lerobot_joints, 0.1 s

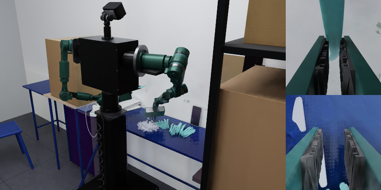R joints -54 104 49 -24 7 19 8, 475 70 26, 48 45 -75, 72 -69 4, 18. L joints 97 96 -73 -80 30 -29 50, 376 139 301, 69 -69 20, -7 -35 -94, 10. Camera -1037 -1085 920, 72 60 -34, 64 -77 0
{"right_j1.pos": -53.8, "right_j2.pos": 104.0, "right_j3.pos": 49.5, "right_j4.pos": -23.8, "right_j5.pos": 7.0, "right_j6.pos": 19.5, "right_j7.pos": 8.4, "right_grip.pos": 23, "left_j1.pos": 96.8, "left_j2.pos": 95.9, "left_j3.pos": -73.0, "left_j4.pos": -80.3, "left_j5.pos": 30.0, "left_j6.pos": -29.1, "left_j7.pos": 50.2, "left_grip.pos": 12}

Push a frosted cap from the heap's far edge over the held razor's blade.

{"right_j1.pos": -52.3, "right_j2.pos": 104.4, "right_j3.pos": 50.8, "right_j4.pos": -19.9, "right_j5.pos": 9.8, "right_j6.pos": 17.3, "right_j7.pos": 4.2, "right_grip.pos": 23, "left_j1.pos": 96.8, "left_j2.pos": 95.9, "left_j3.pos": -73.0, "left_j4.pos": -80.3, "left_j5.pos": 30.0, "left_j6.pos": -29.1, "left_j7.pos": 50.2, "left_grip.pos": 0}
